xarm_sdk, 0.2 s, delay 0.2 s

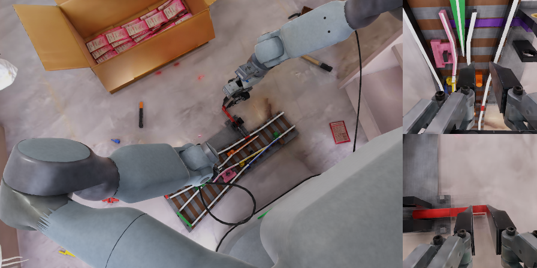R 415 -81 52, -3 50 -86, 100 6 0, 16. L 253 90 102, 1 -24 -97, 100 5 0, 16. Camera 151 199 1089, 21 -14 -97, -55 -84 0
right.set_servo_cartesian([414.7, -80.9, 51.7, 180.0, -30.1, 93.5])
right.set_gripper_position(132)
left.set_servo_cartesian([252.7, 90.2, 102.1, 179.9, 13.7, 92.8])
left.set_gripper_position(135)

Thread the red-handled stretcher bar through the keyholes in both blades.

right.set_servo_cartesian([408.9, -82.0, 51.3, 180.3, -30.0, 93.4])
right.set_gripper_position(0)
left.set_servo_cartesian([252.8, 90.3, 102.1, 179.9, 13.7, 92.8])
left.set_gripper_position(139)
